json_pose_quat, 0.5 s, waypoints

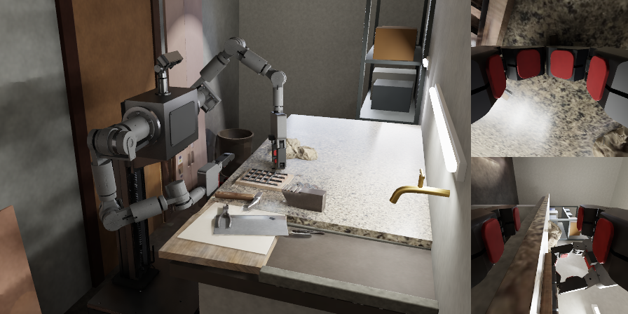R 233 195 10, 7 100 0, 0 0 100, 106. L 453 285 -12, 8 -14 -99, -38 91 -16, 0. Camera 936 -1679 798, -32 88 -34, 94 34 0
{"right": {"position": [0.233, 0.195, 0.010], "rotation": [0.024, 0.027, 0.708, 0.705], "gripper": 0.106}, "left": {"position": [0.453, 0.285, -0.012], "rotation": [0.025, -0.197, 0.977, -0.075], "gripper": 0.000}}

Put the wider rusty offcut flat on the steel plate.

{"left": {"position": [0.421, 0.286, -0.012], "rotation": [0.017, -0.133, 0.988, -0.076]}}
